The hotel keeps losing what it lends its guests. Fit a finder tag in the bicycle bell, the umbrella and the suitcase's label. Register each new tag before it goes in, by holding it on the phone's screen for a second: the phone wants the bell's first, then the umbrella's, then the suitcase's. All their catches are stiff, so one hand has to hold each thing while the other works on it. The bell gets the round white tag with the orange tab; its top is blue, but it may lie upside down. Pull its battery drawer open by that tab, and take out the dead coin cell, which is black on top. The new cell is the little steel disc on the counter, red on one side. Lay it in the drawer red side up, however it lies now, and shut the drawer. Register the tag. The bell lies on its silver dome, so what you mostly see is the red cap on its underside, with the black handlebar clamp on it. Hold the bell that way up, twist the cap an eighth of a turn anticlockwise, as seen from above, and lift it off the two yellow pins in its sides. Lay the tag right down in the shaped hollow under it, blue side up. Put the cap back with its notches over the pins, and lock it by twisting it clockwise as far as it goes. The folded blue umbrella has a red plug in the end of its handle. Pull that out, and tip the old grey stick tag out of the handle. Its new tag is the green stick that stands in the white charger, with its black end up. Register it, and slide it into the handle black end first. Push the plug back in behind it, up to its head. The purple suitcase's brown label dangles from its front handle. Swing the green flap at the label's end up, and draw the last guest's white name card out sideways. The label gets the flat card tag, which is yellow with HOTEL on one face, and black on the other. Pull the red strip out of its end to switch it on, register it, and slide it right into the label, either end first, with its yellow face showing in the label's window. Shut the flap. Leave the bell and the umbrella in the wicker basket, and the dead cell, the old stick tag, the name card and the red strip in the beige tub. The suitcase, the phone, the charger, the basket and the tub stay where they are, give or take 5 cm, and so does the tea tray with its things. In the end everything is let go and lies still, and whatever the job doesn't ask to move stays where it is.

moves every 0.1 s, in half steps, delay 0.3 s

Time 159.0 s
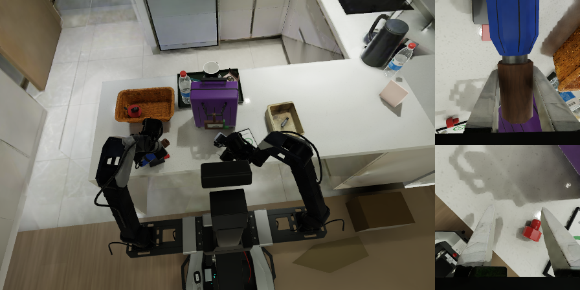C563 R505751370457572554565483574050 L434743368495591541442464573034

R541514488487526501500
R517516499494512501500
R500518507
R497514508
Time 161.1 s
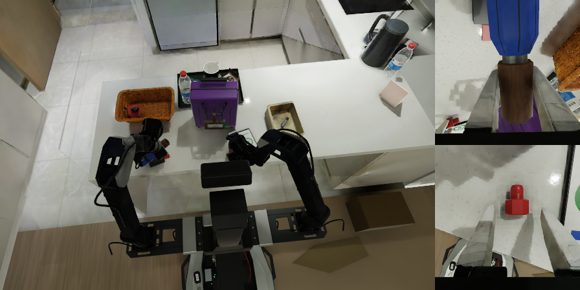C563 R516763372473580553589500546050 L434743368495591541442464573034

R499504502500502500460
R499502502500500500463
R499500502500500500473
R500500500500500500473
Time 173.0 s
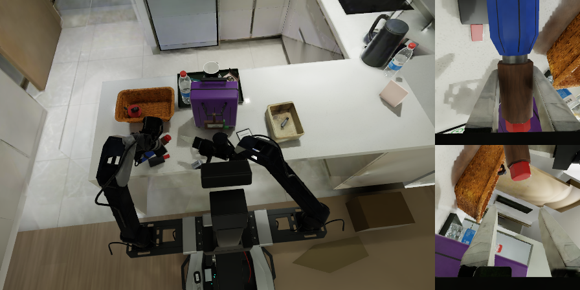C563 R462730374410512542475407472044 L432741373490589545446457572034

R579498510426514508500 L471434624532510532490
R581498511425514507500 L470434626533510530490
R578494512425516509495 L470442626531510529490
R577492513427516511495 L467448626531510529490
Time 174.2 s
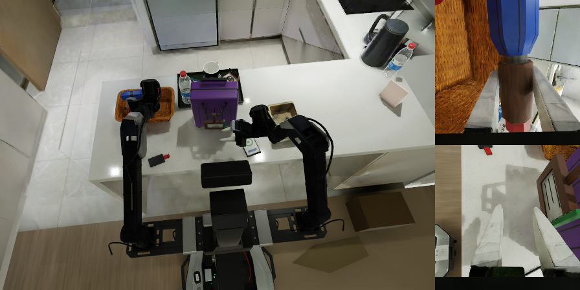C563 R505731377412546513505482598032 L415732437466553578488416552034

R549502512449512506500 L501566506491500499490
R529500511466508505500 L502568504491500499490
R503506502485502502500 L501552506
R485510498 L501538503498502499490
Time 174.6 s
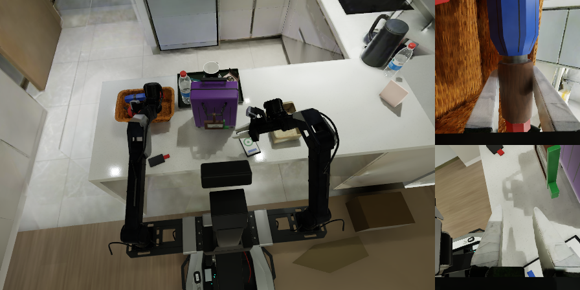C563 R518731378410544500515530594032 L414746442466556576488418556034

R484506495 L501516503
R492500497 L500498504
L501496503
L501496503
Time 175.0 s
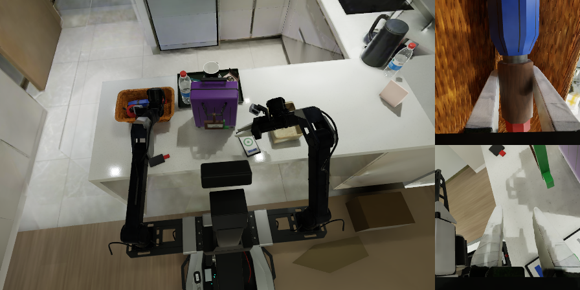C563 R519732379409542497516541590032 L414757442467560573488420559034

L501496503
L501496503
L501496503
hold
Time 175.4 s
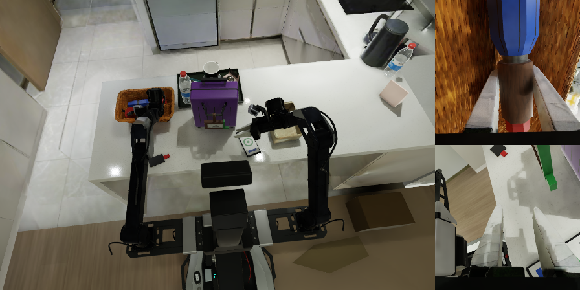C563 R519732379409542497516541590032 L414757442467559573488420559034

hold
hold
hold
hold
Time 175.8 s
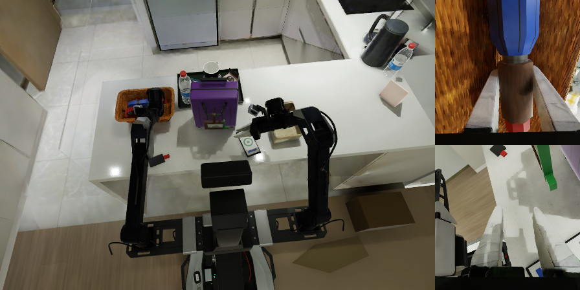C563 R519732379409542497516541590032 L414757442467559574488420559034

L500500500500500500514
L500500500500500500514
L500500500500500500512
L499504497
L500512496
L500514496
L500510496
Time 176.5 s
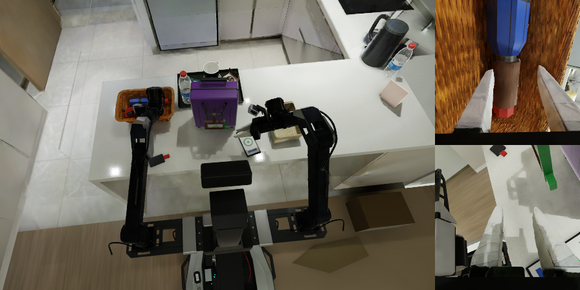C563 R519732379409542497516541590032 L414754443467558575488419557046

L505488492
L511462490502500501500
L513426487509500501500
L515396488514502500500
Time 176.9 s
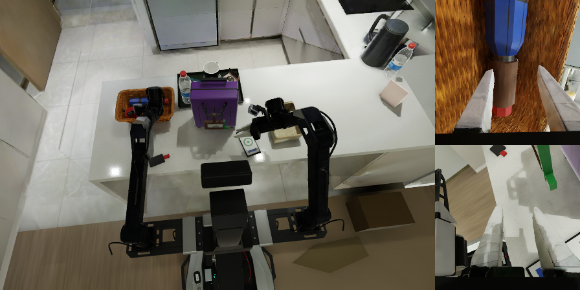C563 R519732379409542497516541590032 L414754443467558575488419557046

L519392486512510503500
L520400484509516508500
L526444486502536520512
L532482487495556530512
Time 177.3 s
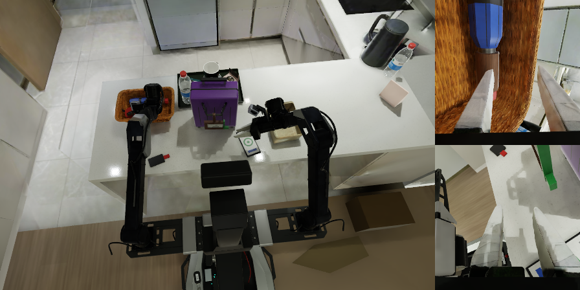C563 R519732379409542497516541590032 L415741440467554577489417554046

L535508482495562537516
L532516475496560540511
L534508469503560540515
L537496464509560541510
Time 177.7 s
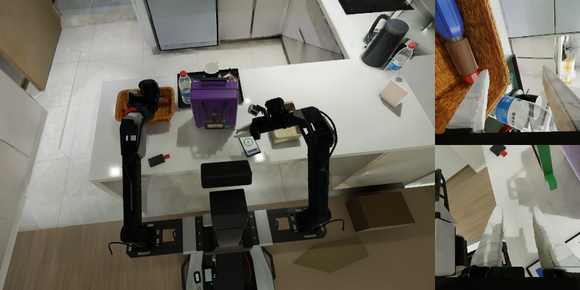C563 R519732379409542497516541590032 L421729438483548586520416550059

L535490456518556542515
L538490448523554543510
L537494441526552545506
L539494439529550544500
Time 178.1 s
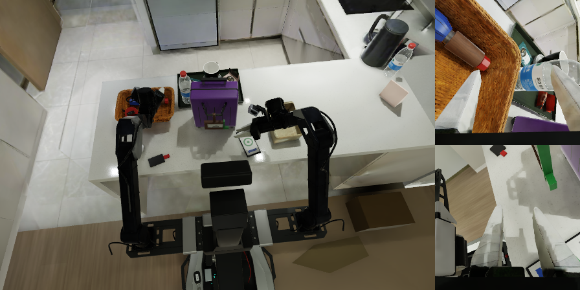C563 R519732379409542497516541590032 L429731433507543590563428529077

L538494444532548544500
L540494447534548543500
L543498451537546542500
L542504453537546542500
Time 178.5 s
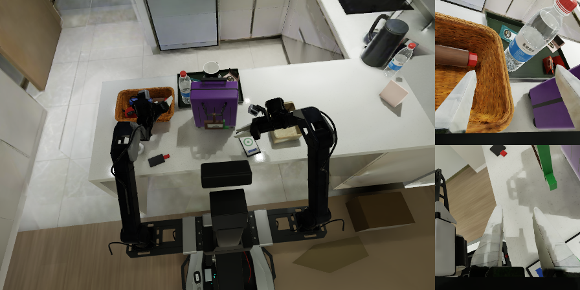C563 R519732379409542497516541590032 L437728423529530591587453488085

L548506457540546542500
L551504461541546540500
L554506468543544541500
L553502472545544541500
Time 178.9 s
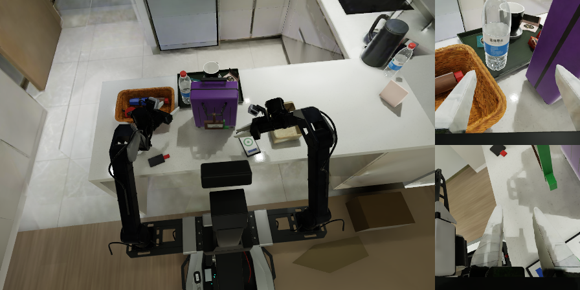C563 R519732379409542497516541590032 L446726414551519584586491449085

L554504475546544539500
L554508478546544536500
L553508477552540533500
L549510474558538528500
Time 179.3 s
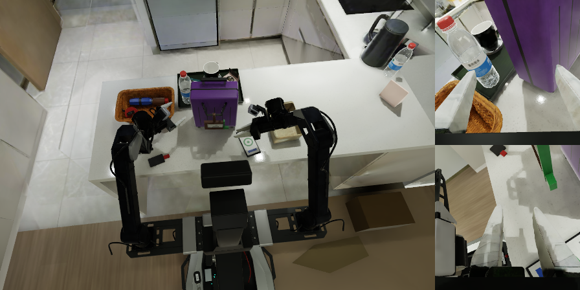C563 R519732379409542497516541590032 L455727407571513569562534430085

L546514468560538524500
L543518466562536522500
L541516462563534521500
L540516459565534517500
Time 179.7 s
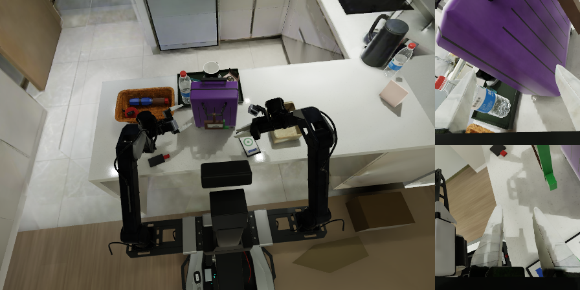C563 R519732379409542497516541590032 L465728402585508551530573438085

L535516460560532514500
L529518462556530512500
L524514473541522507500
L522510483527514503500
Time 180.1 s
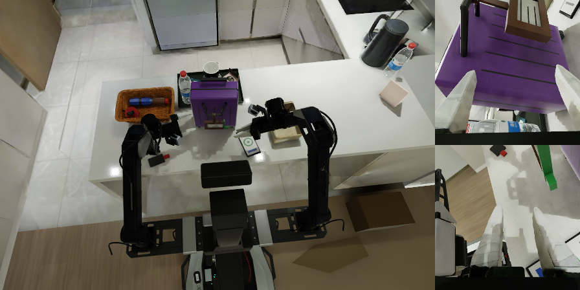C563 R519732379409542497516541590032 L472731394595502532506596474085

L523504493513506501500
L526502500
L519500500
L510500499
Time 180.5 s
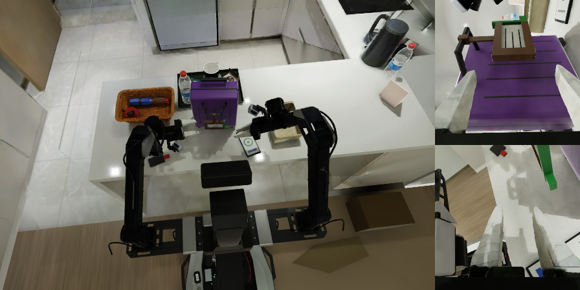C563 R519732379409542497516541590032 L476733389598500520500600499085

hold
hold
hold
L522502507
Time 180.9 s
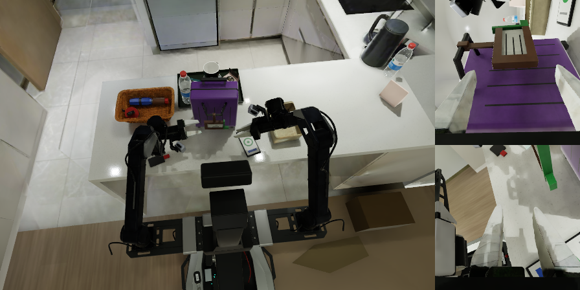C563 R519732379409542497516541590032 L479733389598500519500600501085

L539502510497500501500
L538500507
L533500504
L527500505
L525502506
L524500503
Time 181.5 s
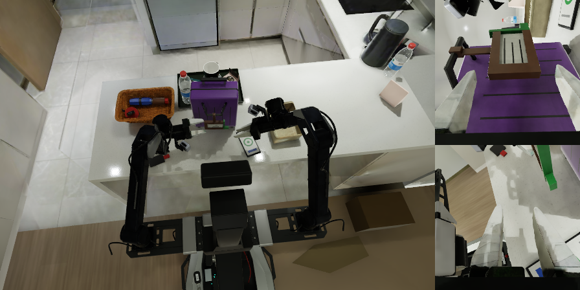C563 R519732379409542497516541590032 L484733391598501519500600499085

L519500503
L518500502
L516500501
L518500502
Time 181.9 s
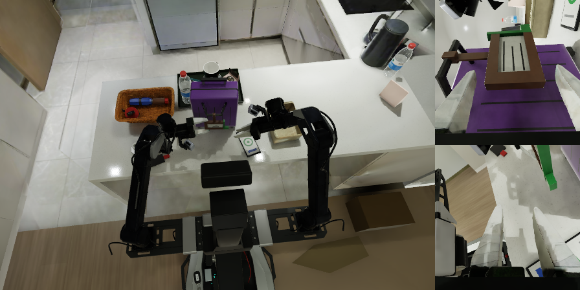C563 R519732379409542497516541590032 L488734392598501519499600500085

L513500501
L507500500500500500460
L503500499500500500460
L501500498497500501460
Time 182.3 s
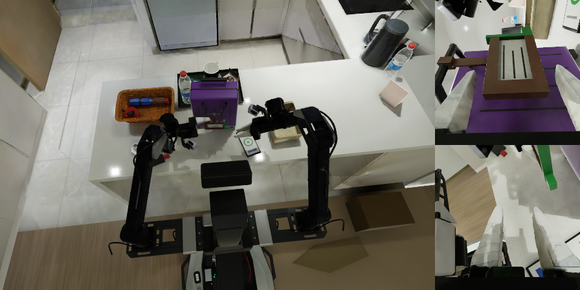C563 R519732379409542497516541590032 L491734393598501519499600500085

L501502498497500501460
L500502500497500501460
L502500501500500500460
hold
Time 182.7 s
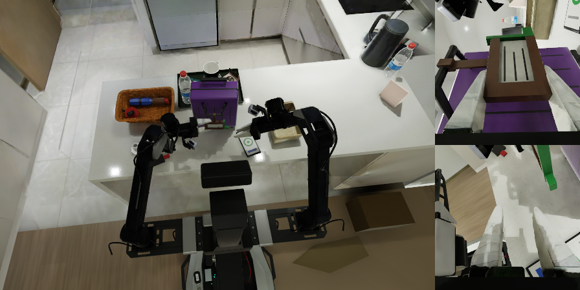C563 R519732379409542497516541590032 L492733393598500519499600500058

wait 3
L502500489487506499490
L503498481473510497490
L502496478467512496490
L504496479470512495490
L503496488482506498490
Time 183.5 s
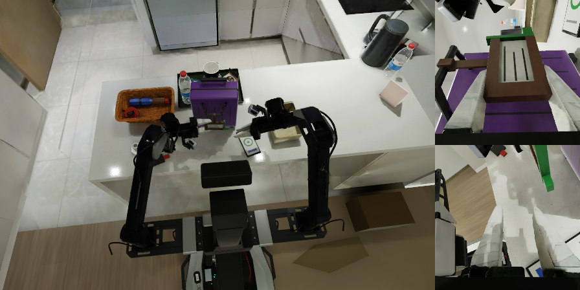C563 R519732379409542497516541590032 L492733392599501517500600495058

L502496489485506498490
L501496487479508496490
L500494488481506497490
L500494488482506498490
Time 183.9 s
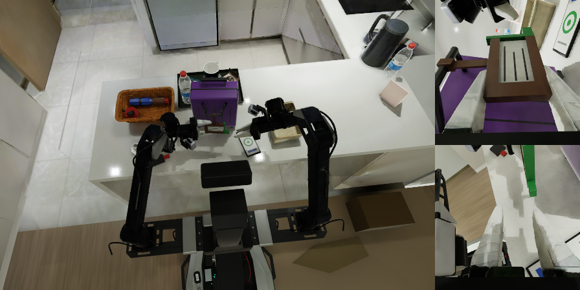C563 R519732379409542497516541590032 L492733388599501510501597477058

L501494487481508497490
L502496489485506498490
L500496496
hold
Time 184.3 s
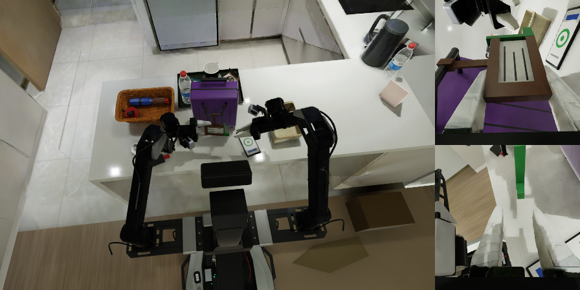C563 R519732379409542497516541590032 L492733386600500505501593464058

hold
hold
hold
R484502499499504497500
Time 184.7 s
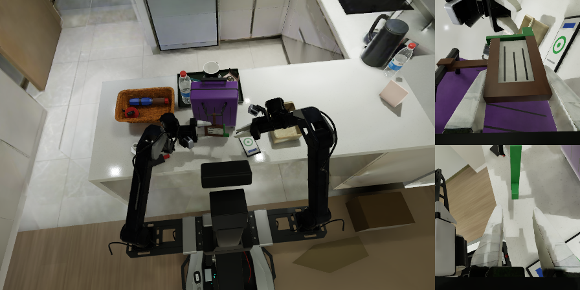C563 R519732379409542497516541590032 L492732385600500503501591459058

R471504498500508496500
R471500493504506498500
R477504492
R483508497
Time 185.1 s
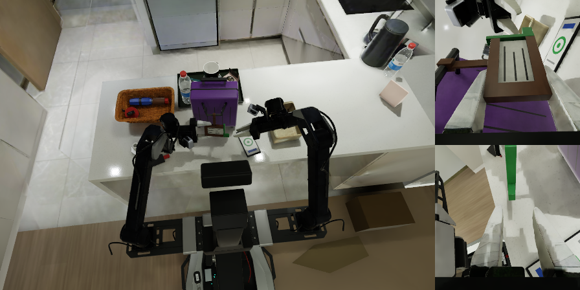C563 R518733380410544499519541589032 L492732385600500503501591459058

R484510499
R485512498498500499500
R490508496
R491506499
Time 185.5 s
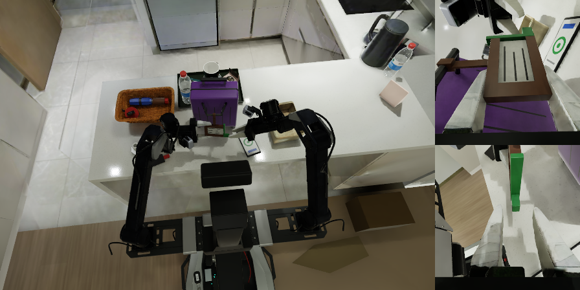C563 R513733379410544502521539590032 L492732385600500503501591459058

R487506501
R485506502
R487506501
R493502503502500501494
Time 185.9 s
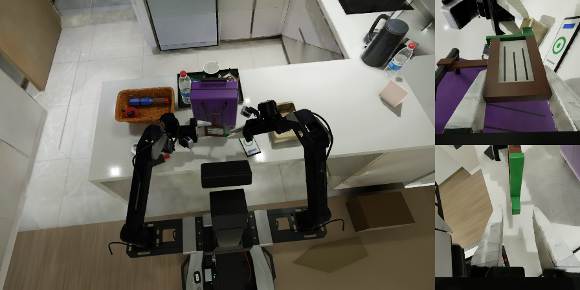C563 R511734379410544502521540589032 L492732385600500503501591459058

R496500502502500501494
R497498501500500500489
R498500499500500500489
R498500499500500500489
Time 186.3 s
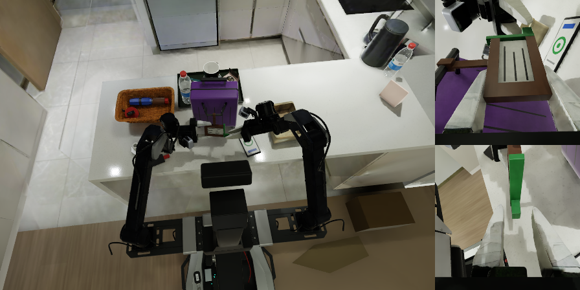C563 R510735379410544501521540589028 L492732385600500503501591459058

R500500500500500500490
R499500502500500500492
R501500503500502500494
R502500501500502500494
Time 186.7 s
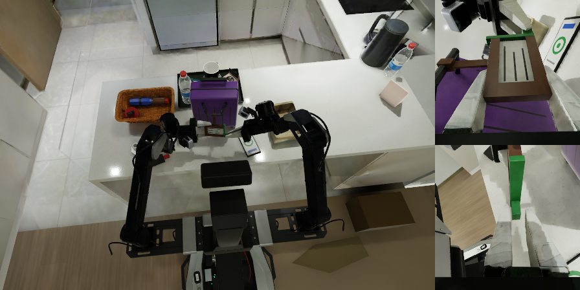C563 R509735379410544501521540589013 L492732385600500503501591459058

R501500503501502498495
R501500503501500498504
hold
hold
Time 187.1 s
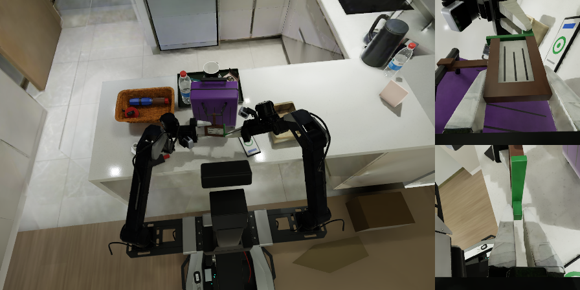C563 R509735379410544501521540589010 L492732385600500503502591459058

hold
hold
R512494500501502503500
R523488501
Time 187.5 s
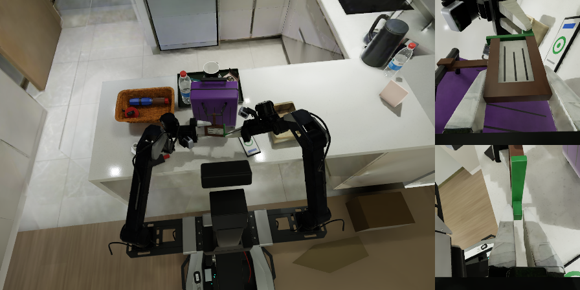C563 R509735379410544501521540589010 L492732385600500503502591459058

R536478504503504507500
R546466506501504510500
R546452513501506513500
R542440520501508513500
R529430525503506514500
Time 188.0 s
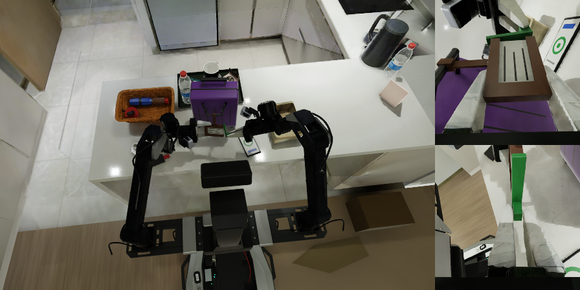C563 R512733379410543503521539590011 L492732385600500503501591459058

R518426528503506514500
R497424531508504514500
R480420535512502515500
R470430533514502516504
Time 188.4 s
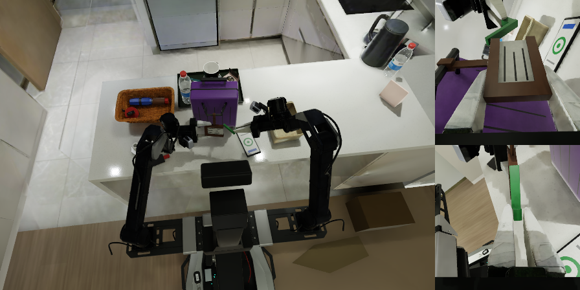C563 R518726381408538506522542588011 L492732385600500503502591459058

R465446525511500512500
R477476507506498506504
R500500500500500500504
R500500500500500500500
